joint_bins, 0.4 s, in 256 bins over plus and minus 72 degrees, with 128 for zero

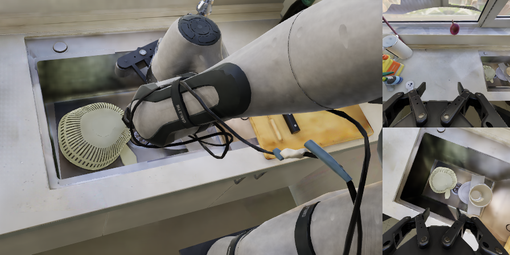R joints 6 -6 12 -162 9 163 -12, 381 -229 323, 12 6 -99, 38 -93 -1, 78. L joints 7 -63 5 -163 -2 128 11, 351 404 614, 48 -1 -88, -1 -100 1, 89. Camera 4 -8 1073, 37 -37 -85, -31 -92 26

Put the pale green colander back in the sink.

128 125 129 128 128 126 129 224 128 128 128 128 128 128 128 255
